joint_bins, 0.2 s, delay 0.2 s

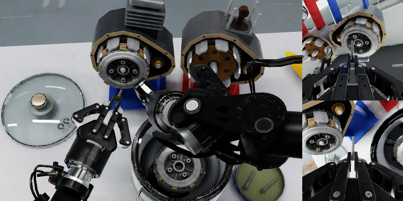R joints 110 -1 -13 80 30 -35 -33, 436 81 241, 53 29 -80, -52 -63 -57, 9. L joints -4 24 -54 -114 -18 11 -20, 434 149 249, 94 -33 -8, 33 88 33, 10. Camera 96 67 902, 46 1 -89, 3 -100 0

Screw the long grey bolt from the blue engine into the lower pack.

126 123 128 130 154 118 136 0 109 134 121 120 103 169 141 0
